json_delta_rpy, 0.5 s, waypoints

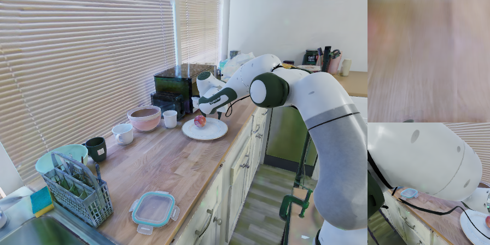R 595 -579 266, 5 -47 -88, -100 -6 -3, 83. Camera 193 469 813, 44 -77 -46, -88 -47 -5

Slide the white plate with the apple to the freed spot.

{"arm": {"position": {"x": -28.8, "y": 86.6, "z": -5.9}, "rotation": {"roll": 4.1, "pitch": 0.7, "yaw": 0.3}, "grip": 0.97}}
